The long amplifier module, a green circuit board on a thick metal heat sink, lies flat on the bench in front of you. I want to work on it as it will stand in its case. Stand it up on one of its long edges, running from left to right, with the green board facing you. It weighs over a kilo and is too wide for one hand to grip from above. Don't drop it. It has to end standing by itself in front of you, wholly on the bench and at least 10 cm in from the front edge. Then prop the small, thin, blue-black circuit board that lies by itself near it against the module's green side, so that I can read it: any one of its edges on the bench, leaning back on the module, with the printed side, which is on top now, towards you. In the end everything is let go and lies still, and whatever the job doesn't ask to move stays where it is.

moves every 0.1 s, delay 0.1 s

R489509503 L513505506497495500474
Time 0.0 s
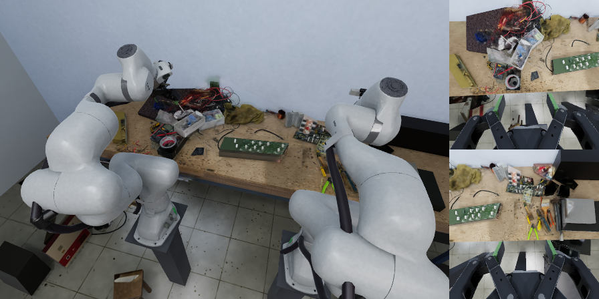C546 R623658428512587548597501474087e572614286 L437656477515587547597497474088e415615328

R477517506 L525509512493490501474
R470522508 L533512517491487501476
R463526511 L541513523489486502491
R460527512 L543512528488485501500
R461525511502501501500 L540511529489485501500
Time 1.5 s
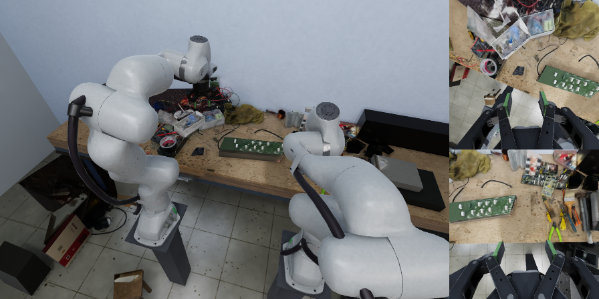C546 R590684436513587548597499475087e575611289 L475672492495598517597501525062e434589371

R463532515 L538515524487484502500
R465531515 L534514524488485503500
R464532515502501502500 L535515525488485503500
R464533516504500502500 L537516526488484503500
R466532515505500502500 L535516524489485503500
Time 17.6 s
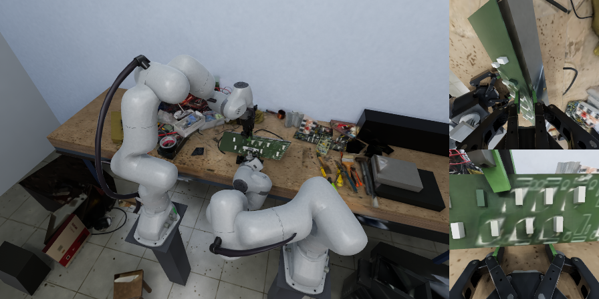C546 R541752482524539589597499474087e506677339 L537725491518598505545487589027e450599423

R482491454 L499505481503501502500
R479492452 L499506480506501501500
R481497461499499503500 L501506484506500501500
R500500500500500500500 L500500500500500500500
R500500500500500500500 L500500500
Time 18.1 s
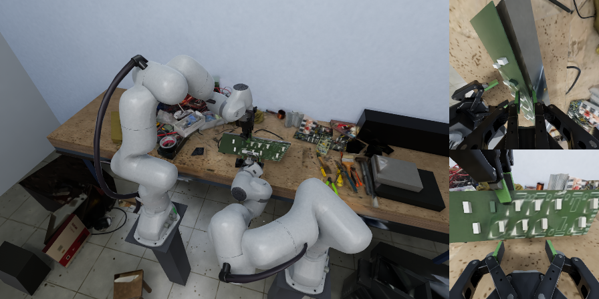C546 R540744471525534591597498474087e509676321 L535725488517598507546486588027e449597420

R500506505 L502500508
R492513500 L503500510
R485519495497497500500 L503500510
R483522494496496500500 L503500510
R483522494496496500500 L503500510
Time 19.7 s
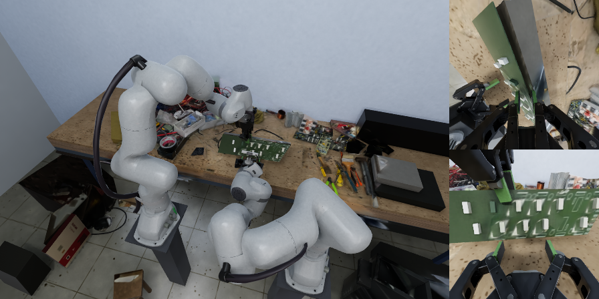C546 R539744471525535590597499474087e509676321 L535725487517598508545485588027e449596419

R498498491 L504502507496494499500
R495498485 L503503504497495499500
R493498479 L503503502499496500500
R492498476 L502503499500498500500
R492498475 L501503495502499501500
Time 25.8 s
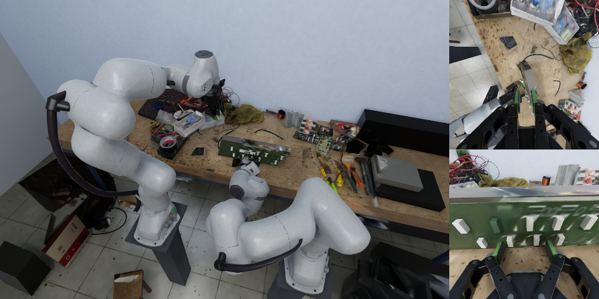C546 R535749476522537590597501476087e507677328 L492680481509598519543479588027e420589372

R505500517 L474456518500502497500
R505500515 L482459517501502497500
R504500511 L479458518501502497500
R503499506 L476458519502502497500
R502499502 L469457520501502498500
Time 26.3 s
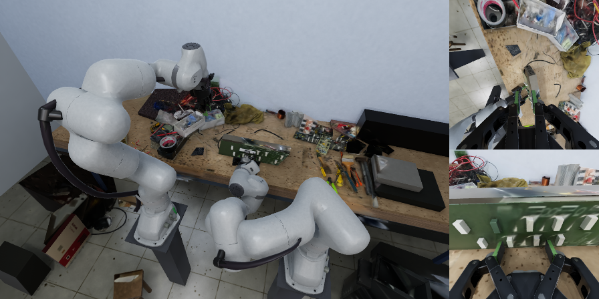C546 R535749477523537590597502475087e507677330 L479674483510598516543482588027e417590368

R501499502 L477460519502502498500
R499496493 L474460520502502498500
R497493484 L471460520503502499500
R495490476 L464459522502502499500
R497489477 L471462521503502500500
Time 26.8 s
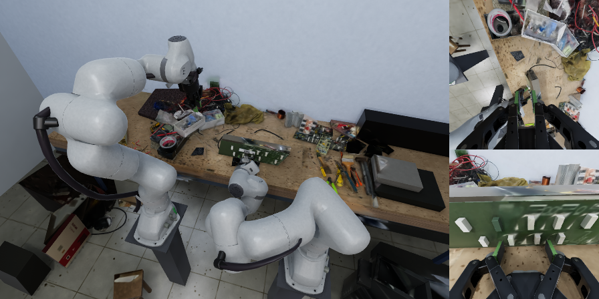C546 R534749476523537590597501475087e507677328 L467670484511599513543484589027e415591365

R490483476495501500492 L467462522503502500500
R484477476490502503492 L464463522503502501500
R477474474485503505492 L458462523503502502500
R483480477485503505500 L466464522503502502500
R480482478481503505500 L464463522503501502500
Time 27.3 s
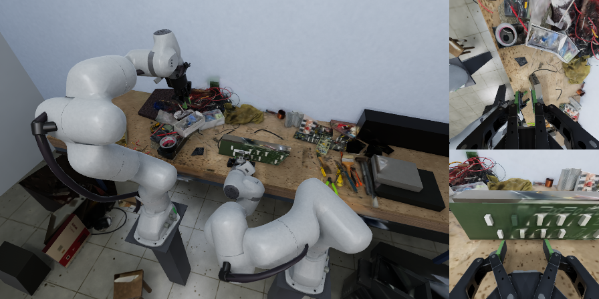C546 R527743470521539590597500477079e509670321 L454666486512599510543486589027e413592364

R477484480480502505500 L461464522503501502500
R471483483478502505500 L454463523503502502500
R477487486482501504500 L462466522503502502500
R472487491482501504500 L460466523503501502500
R467488495481500504500 L458466523503501503500
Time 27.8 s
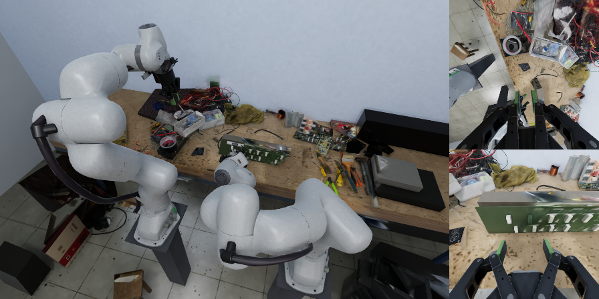C546 R517737466520556581597500475079e512645323 L441662488512599508543487589027e413592364

R461486500480500504500 L452466525502501503500
R469488502484500504500 L461468524503501503500
R468486508484500505500e517455532 L458469526502501503500
R467486512483499505500e518458538 L455471527502501504500
R462485515482499505500 L449471528501501505500
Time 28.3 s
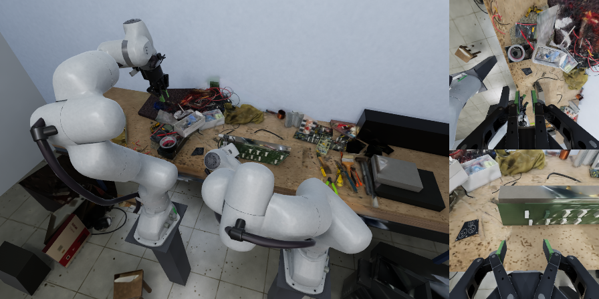C546 R505734465518570569597499475079e517630329 L428658489513599508543487589027e412592364

R469486513485500505500 L457473528501501505500
R467485516485500506500 L455473528501501505500
R465487517484500506500 L452472528500501505500
R460487520482499506500 L446472529500501505500
R468487518486499505500 L454473527501501505500
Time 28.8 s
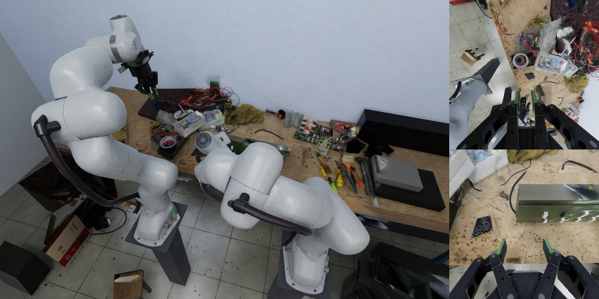C546 R495731468516580557597499475079e520623338 L417657490513599506544489589027e412592366

R467485523486499505500 L467475525501501505500
R466484526485499505500 L480477523502501505500
R462485528483499505500 L487478521502501505500
R459484535482499506500 L488478520502501505500
R460483540483499506500 L488478520502501505500
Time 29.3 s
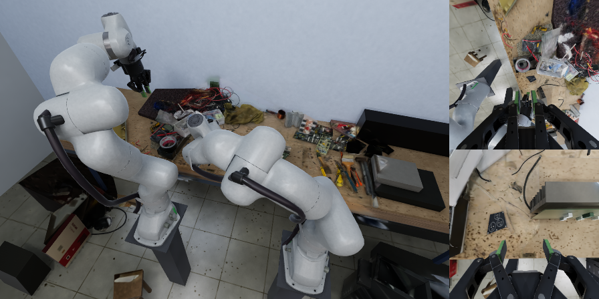C546 R481730474511591539597498476079e522620354 L408655492513599505544490589027e413590370

R463484541484500506500 L489478519502500504500
R472486535489500505500 L492479518503500503500
R477492535491500504500 L494481514503500502500
R481498533493500502500 L496485509503500501500
R483500531494500502500 L498489503
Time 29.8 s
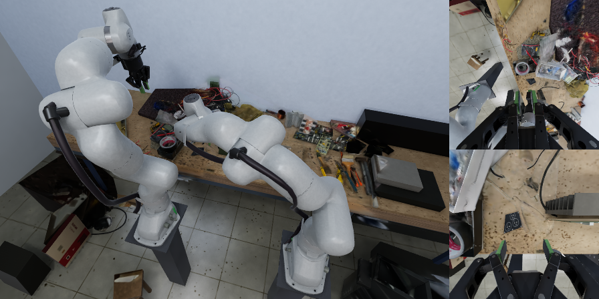C546 R471727483505598520597500477079e524624371 L406652497509600505545492589027e414589375

R486498532495500501500 L499494499
R488495530496500501500 L500498497
R490492527497500502500 L501501497
R491490526498500502500 L501501496
R492490524498500502500 L501501496
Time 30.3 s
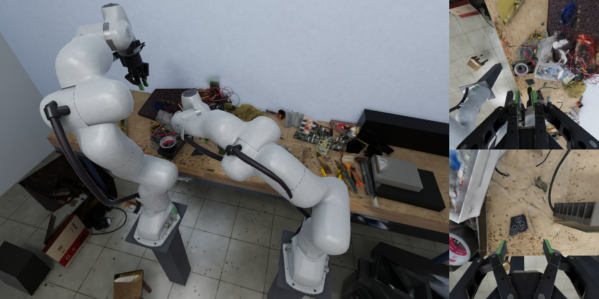C546 R466730488504599512597499477079e523632381 L405649498508599506545491589027e414589375

R493489523498500502500 L501501497
R494489523498500502500 L501501497
R496488521 L501501497
R498488519 L501502497
R499488516 L501502497
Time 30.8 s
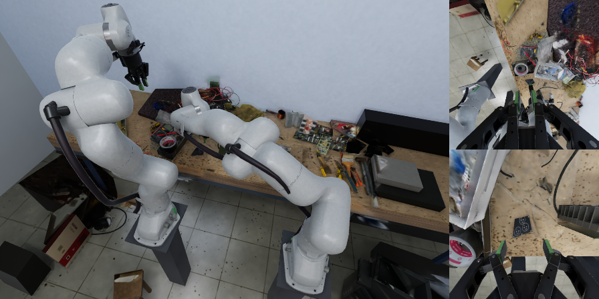C546 R464731490503600508597499478079e524637385 L405649498508599506545491589027e414589375

R500487514 L501502498
R500487512
R500490509
R500494505 L500500502
L500500503
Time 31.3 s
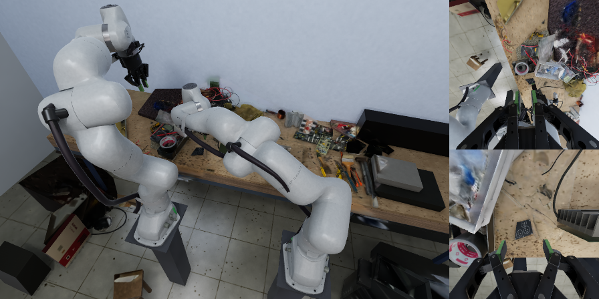C546 R464728494502600509597500477079e525638388 L405650496509599506545491589027e414590374

R499502499 L500500503
R500503498 L500500503
R500502499 L500500503
L500500503
L500500502
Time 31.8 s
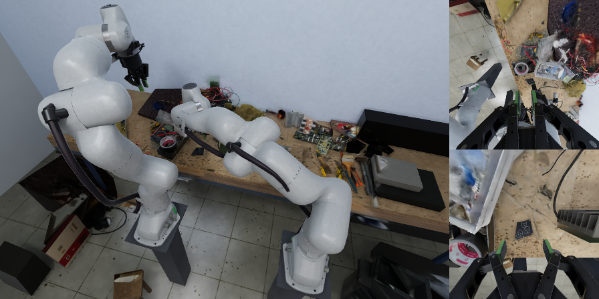C546 R464728494502600509597500478079e525639389 L405650497509599506545490589027e414590374

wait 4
R501512502
R502526504
R502539506
R503547507501501500500
R503539507
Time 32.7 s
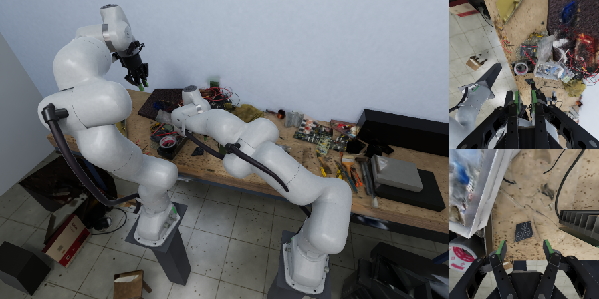C546 R464732495502600509597500477079e524640389 L405650497509599507545490589027e414590374

R502534507
R500527507
R499522507
R498519507
R498517507
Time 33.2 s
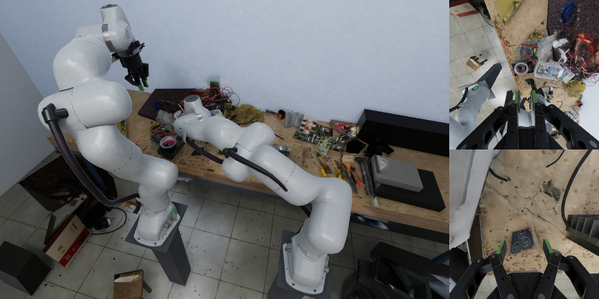C546 R466745496504600509597499477079e523647391 L405650497509599507545490589027e414590374

R498515507
R498514506
R498513506
R497512505
R497512505
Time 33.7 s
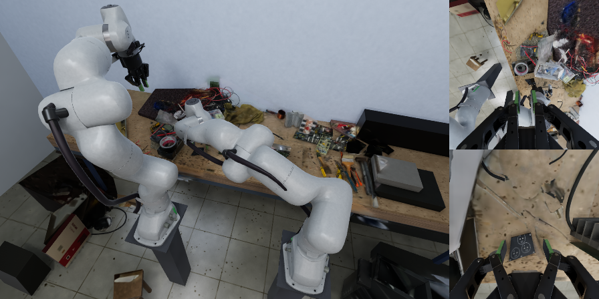C546 R466750496504600509597499476079e523650392 L405650497509599506545490589027e414590374

R497510505
R497508505
R498505505
R497503504
R497502504
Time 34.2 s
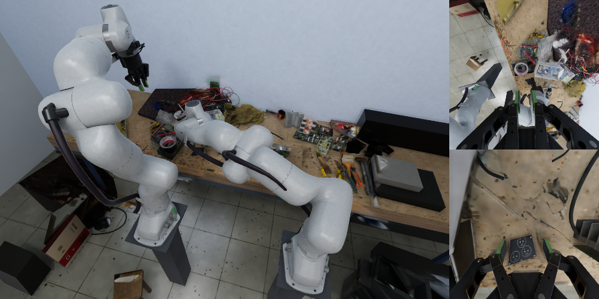C546 R466753497504600509597499477079e523652393 L405650497509599506545490589027e414590374

R497502504
R498502503
R499502503
R500502501
hold
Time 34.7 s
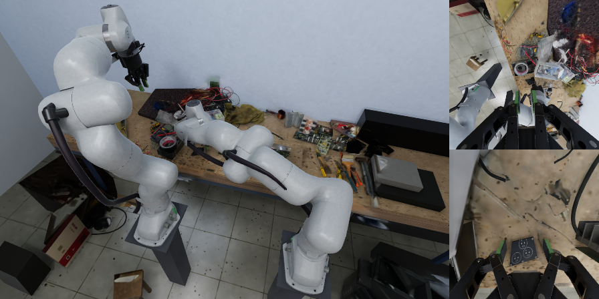C546 R465753498502600510597500476079e523653393 L405650497509599506545490589027e414590374

hold
hold
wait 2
R500501499500501500492
R499502498500501500492
R499502498500501500462
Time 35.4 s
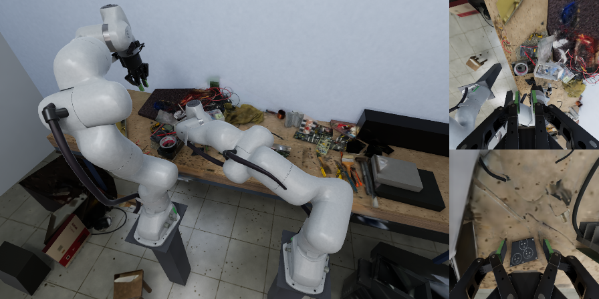C546 R465753498502600510597500477075e524653393 L405650497509599507545490589027e414590374

R500502498500500500469
R500502499500500500470
R501501499500501500485
R502500497500501499490
R502500497500501499490
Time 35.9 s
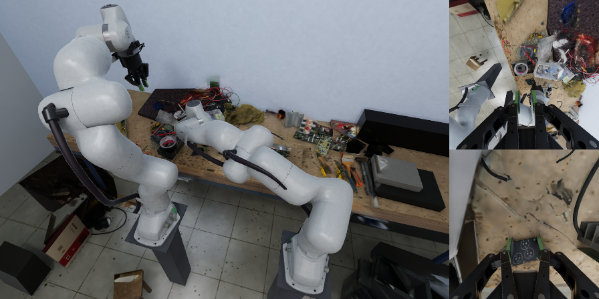C546 R465753498502600509597501477051e523653393 L405650497509599507545490589027e414590374

R502500498500501499490
R502500498
R502500498
R502500498
R502500498
R502500498
R502500498
R502500498
R502500498
R502500498
R502500498
R502500498
R502500498
R502500499
R502500499
R502500499
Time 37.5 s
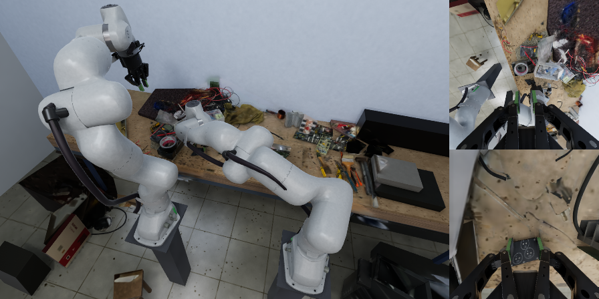C546 R465753497502600510597500476051e523653393 L405650497509599506545490589027e414589374

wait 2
R502496499
R502492499
R502484497
R502477495
R501478495
R501481495
R501486496
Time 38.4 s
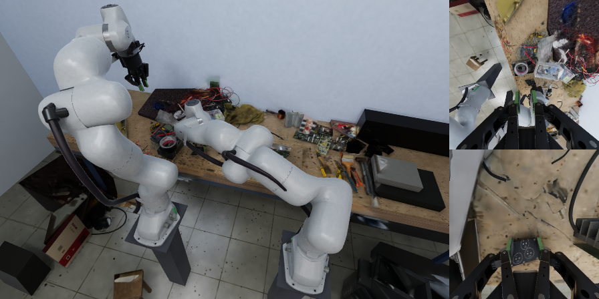C546 R465750497503599510597500475051e523651392 L405650497509599506545490589027e414589374

R502491497
R501493498
R501493499
R500493499
R500494499
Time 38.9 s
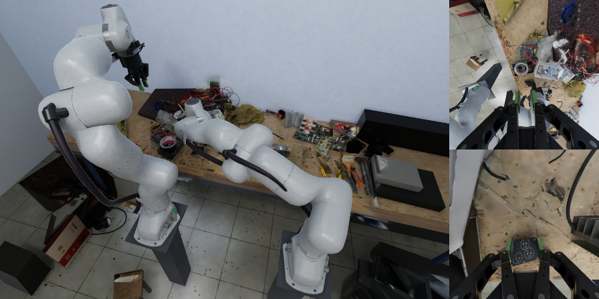C546 R465749496503599510597500475051e523649391 L405650497509599506545490589027e414589374

R500496499
hold
hold
hold
hold
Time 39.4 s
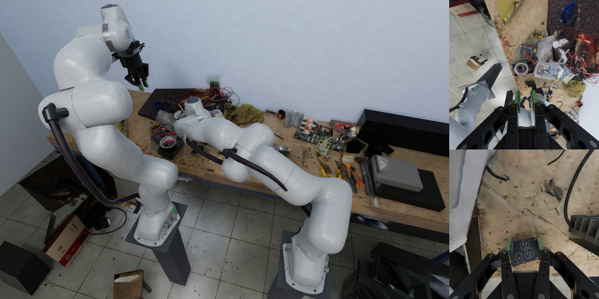C546 R465747496503600510597500475051e523648391 L405650497509599506545490589027e414589374

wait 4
R500500502
R500500502
R499494500508501500490
R498488498516503499490
R501483491522505499490
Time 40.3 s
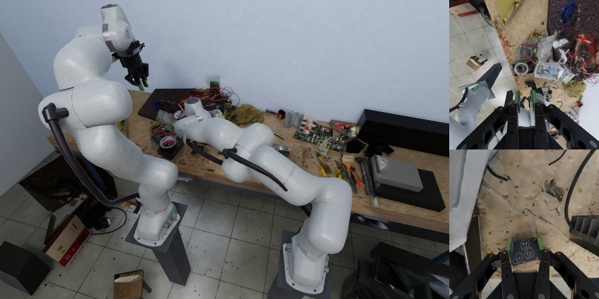C546 R465747496502599512597501476051e522647389 L405650497509599506545490589027e414589374

R507479482525508498490
R518477475527509497490
R528476473527510497490
R539478473528510498490
R546478474528510499490
